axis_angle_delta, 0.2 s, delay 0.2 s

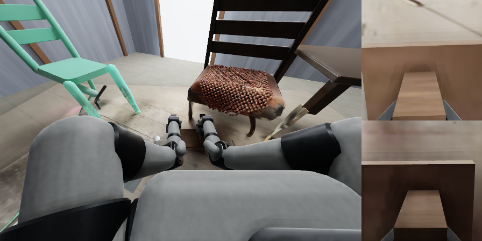R 603 -105 8, 43 2 -90, 1 -100 -1, 25. L 603 113 5, 43 0 -90, 0 -100 0, 25. Base. Camera 61 60 683, 70 0 -72, 0 -100 0

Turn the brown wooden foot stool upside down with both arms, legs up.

right position: 0.3 -0.1 -1.5; rotation: -0.16 -0.98 -0.10 3.2; gripper: 2.1
left position: 0.3 -0.1 -1.5; rotation: 0.01 -1.00 -0.03 3.4; gripper: 2.2
base: 0.0 0.0 0.0
